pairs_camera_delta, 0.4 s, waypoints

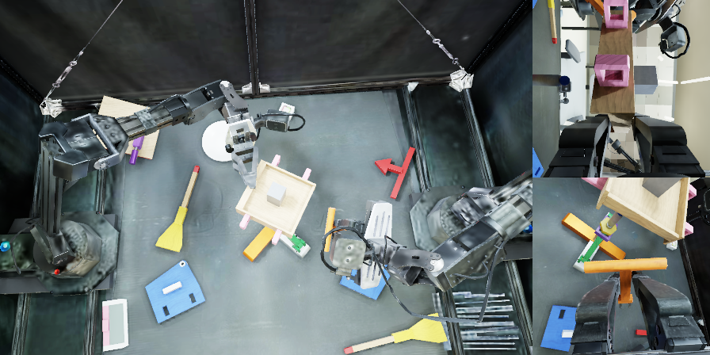R 137 100 743, -56 -18 81, 13 -98 -13, 13. L -27 16 756, 33 89 -31, 1 -33 -94, 19. Camera 981, -1 -32 -95

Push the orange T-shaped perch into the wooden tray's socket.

R: position x=-1 y=+1 z=+2 rotation rx=-0.4 ry=-1.0 rz=+2.4 grip=-13 | L: position x=-1 y=+12 z=+21 rotation rx=-0.7 ry=+0.3 rz=+0.4 grip=-19
